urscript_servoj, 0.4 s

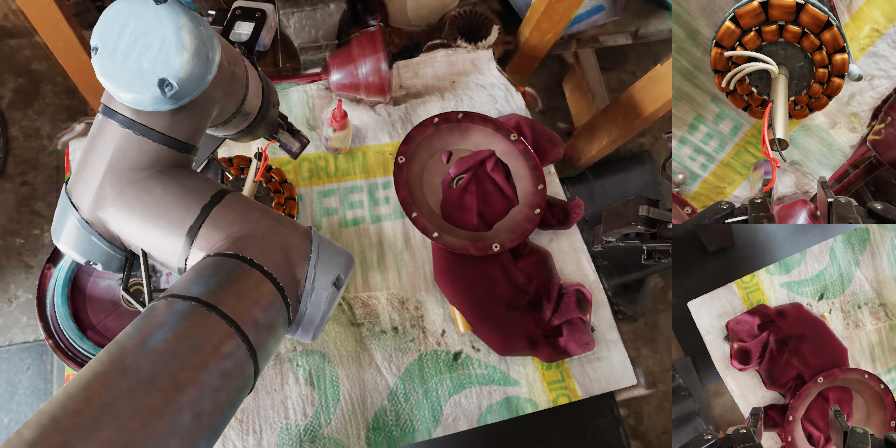R joints 60 -117 129 -108 -77 -9, 369 -289 212, 20 14 -97, 31 93 20, 56. L joints 56 -76 113 -152 -91 14, 585 59 141, 34 -25 -90, 72 68 8, 38. Camera 243 56 714, 33 -9 -94, -12 -99 5
servoj([1.0455, -2.0490, 2.2580, -1.8764, -1.3419, -0.1627]) # right
rq_move(91) # right
servoj([0.9749, -1.3265, 1.9733, -2.6543, -1.5857, 0.2443]) # left
rq_move(146) # left

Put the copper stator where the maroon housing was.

rq_move(90) # right
servoj([0.9868, -1.4323, 2.1528, -2.7211, -1.6005, 0.2410]) # left
rq_move(80) # left
